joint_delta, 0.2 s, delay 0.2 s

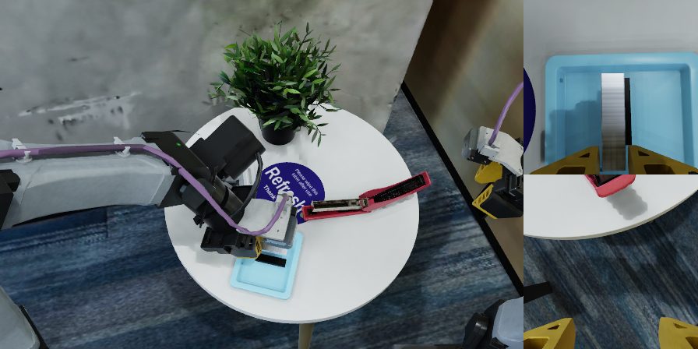R joints -28 90 60 -65 -27 -99, 254 -358 87, 15 44 -89, 94 -34 0, 42. L joints -50 98 58 -30 22 52, 185 -2 49, -8 -48 -87, -96 26 -5, 11. Camera -116 3 718, 54 -2 -84, -1 -100 1

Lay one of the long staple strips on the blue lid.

L499489492509498500494
